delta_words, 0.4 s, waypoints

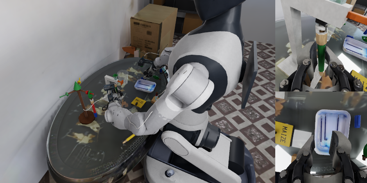R 56 825 1028, -56 82 13, 29 5 96, 29. L -150 822 892, -4 2 100, 98 -20 5, 14. Camera 958, 0 69 72, 100 0 0

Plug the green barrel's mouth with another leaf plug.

R right 89 down 58 away 128 tipnear 7 cw 4 tipright 26 open 1 L right 0 close 14
